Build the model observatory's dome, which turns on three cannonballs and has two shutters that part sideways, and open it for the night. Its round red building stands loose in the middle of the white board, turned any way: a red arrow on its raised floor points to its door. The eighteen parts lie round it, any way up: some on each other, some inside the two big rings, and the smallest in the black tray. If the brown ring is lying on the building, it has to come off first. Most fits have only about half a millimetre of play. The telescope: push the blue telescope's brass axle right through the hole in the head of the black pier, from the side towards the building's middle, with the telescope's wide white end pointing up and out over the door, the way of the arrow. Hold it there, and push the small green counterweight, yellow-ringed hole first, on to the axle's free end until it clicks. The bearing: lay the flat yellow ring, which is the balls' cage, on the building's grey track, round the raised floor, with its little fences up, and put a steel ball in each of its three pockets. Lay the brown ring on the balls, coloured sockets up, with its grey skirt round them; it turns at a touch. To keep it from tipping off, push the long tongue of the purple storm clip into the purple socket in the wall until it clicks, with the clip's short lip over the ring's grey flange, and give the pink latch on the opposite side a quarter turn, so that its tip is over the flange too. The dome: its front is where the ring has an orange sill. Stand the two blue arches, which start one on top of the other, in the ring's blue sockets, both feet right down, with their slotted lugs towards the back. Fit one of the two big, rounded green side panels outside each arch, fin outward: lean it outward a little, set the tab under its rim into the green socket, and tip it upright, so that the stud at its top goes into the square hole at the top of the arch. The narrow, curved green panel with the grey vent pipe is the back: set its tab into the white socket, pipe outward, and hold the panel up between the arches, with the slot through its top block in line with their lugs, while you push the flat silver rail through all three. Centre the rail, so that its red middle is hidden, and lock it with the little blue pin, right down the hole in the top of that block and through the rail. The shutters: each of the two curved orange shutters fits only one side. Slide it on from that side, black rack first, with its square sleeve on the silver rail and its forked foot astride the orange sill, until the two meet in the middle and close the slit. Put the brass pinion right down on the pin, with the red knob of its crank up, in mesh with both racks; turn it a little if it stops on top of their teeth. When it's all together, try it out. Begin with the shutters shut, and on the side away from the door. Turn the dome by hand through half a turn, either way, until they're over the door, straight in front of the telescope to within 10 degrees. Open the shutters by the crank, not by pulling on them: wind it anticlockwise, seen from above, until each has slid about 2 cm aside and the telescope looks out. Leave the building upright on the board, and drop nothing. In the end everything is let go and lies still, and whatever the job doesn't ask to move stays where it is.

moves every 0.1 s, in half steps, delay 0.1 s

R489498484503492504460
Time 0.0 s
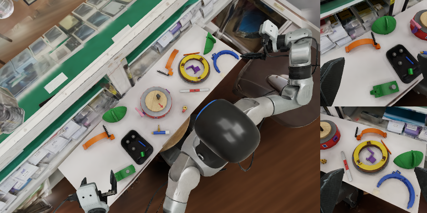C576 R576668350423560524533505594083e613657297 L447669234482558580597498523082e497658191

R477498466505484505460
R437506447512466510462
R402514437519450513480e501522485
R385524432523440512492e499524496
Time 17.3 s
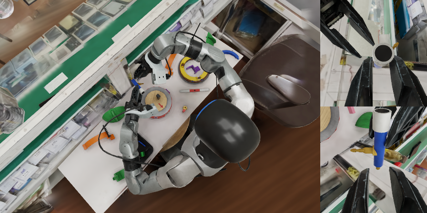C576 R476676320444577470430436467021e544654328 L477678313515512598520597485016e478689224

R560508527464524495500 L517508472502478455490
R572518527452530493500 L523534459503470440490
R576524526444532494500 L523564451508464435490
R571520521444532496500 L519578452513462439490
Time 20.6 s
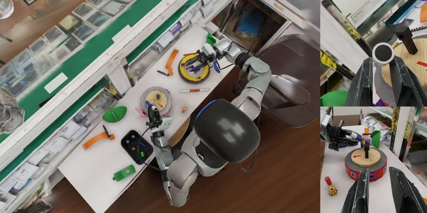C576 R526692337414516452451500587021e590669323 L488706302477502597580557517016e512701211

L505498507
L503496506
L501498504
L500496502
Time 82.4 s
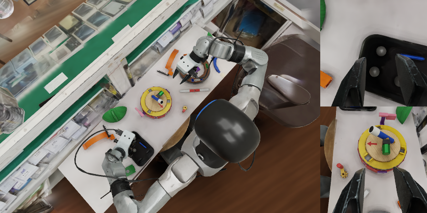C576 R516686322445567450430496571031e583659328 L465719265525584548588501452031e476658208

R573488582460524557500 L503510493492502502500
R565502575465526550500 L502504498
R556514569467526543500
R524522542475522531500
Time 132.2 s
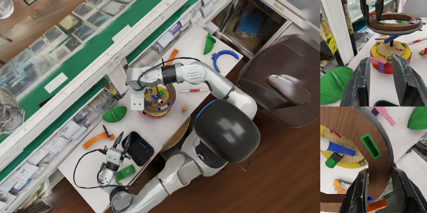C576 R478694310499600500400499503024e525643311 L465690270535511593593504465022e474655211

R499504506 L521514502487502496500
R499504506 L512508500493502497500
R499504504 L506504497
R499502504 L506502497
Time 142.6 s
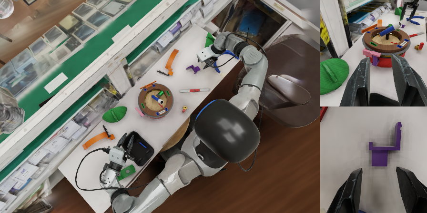C576 R548724356461589477449500586038e582660329 L468692269535517592593499464022e476653210

R494524499
R495520497
R495518495
R497512496
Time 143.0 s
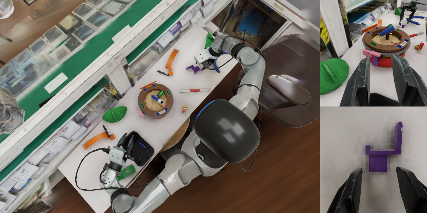C576 R546727355461590478450499587038e580662329 L468692269535517592593499464022e476653210

R500512498
R497512496
R495514497
R497514496
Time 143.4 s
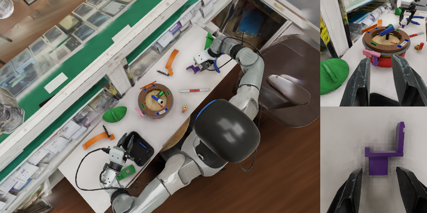C576 R545729355461590479450499587038e580663329 L468692269535517592593499464022e476653210

R499512496
R500506498
R500504498
R500504498
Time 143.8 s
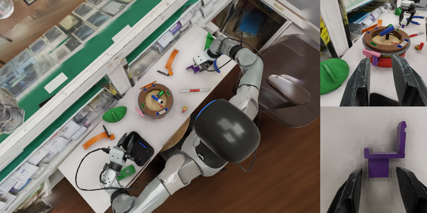C576 R545730355461590479451499587038e579664329 L468692269535517592593499464022e476653210

R500504498
hold
hold
R500500498500500498461
R500500500500500500461
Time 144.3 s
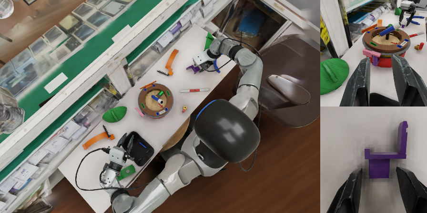C576 R545730355462590479451500587031e579664329 L468692269535517592593499464022e476653210

R498500500500500500476
R498498500500500500477
R500500500500500500477
R500500500500500500477
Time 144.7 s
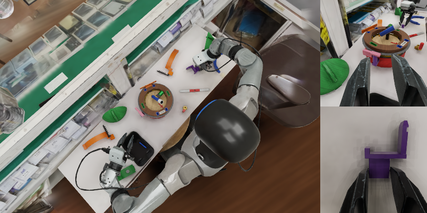C576 R545730355462590478451500587023e579664329 L468692269535517592593499464022e476653210

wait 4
R500484500
R500470500
R498460498
R497458496
R495472497
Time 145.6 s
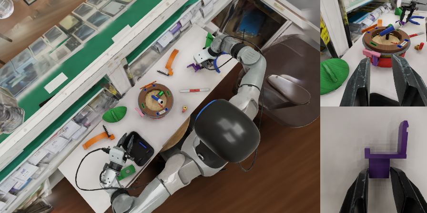C576 R546725355462590479450499587023e581661329 L468692269535517592593499464022e476653210

R495488497
R495496497
R496496499
R496496499
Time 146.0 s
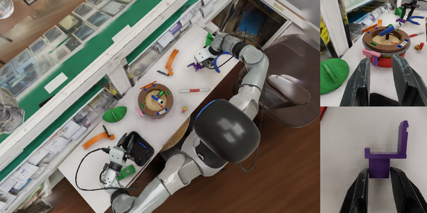C576 R546723355463590479450500587023e582659329 L468692269535517592593499464022e476653210

R496496503
R496498501
hold
hold
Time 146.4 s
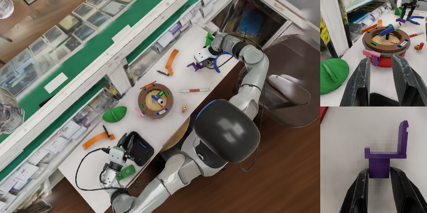C576 R545723355462590479451500587023e582658329 L468692269535517592593499464022e476653210

hold
R486482489499494504490 L498496502505502513504
R471466477498488509490 L498492502509506525500
R440450452497476515490 L503486516517510544500
R420446432496468519490 L506484529521512555500
R405446420498464521490 L514482540524514563500
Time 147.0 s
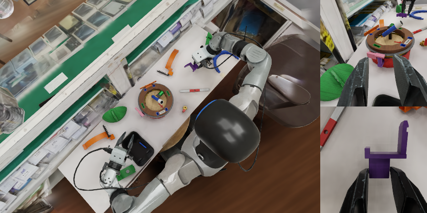C576 R539717350459587475444497583023e582655329 L468690271535518592591517462025e475653210

R403450421498464523490 L515480544523514565500
R401452421500462522490 L519480545521514567500
R401454421500460522490 L519482545519514568500
R400454424502460520490e458522514 L517484544517512568500
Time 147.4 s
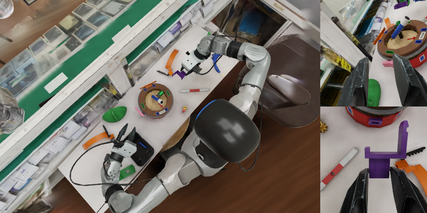C576 R522707337454581464428489568023e579653330 L470687278535519592574555461025e474653211

R400454425504462520490e448526514 L514484542515510568500
R399450430506462521490 L516482542513508569500
R400446434508462521490 L518482543513508569500
R411450438505466517490 L518480543512510571500
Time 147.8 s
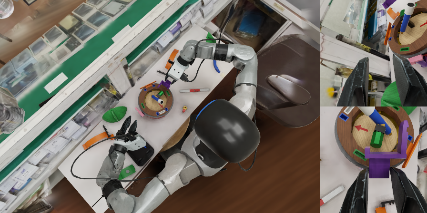C576 R503699323454575453415479549023e570657332 L472685285530526592543582463025e475651211

R423454448507474515490 L518478543510510571500
R439458459506480511490 L518478541507510570500
R450460463504482509490 L520478539507510570500
R466466472503490506490 L517480535504510564500
